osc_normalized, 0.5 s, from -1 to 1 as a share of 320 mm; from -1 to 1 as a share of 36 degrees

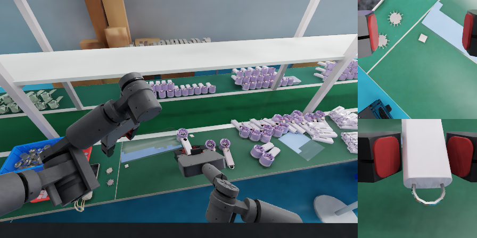R 655 -41 129, 75 20 -63, 24 -97 -2, 19. L 597 292 257, 27 38 -88, 78 -62 -3, 106. Base. Camera 132 1 847, 74 1 -68, 0 -100 0

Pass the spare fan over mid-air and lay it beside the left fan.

[0.000, -0.250, -0.003, -0.014, -0.057, -0.269, 0.81, 0.000, 0.000, 0.000, 0.000, 0.000, 0.000, -1.00, 0.000, 0.000, -0.001]
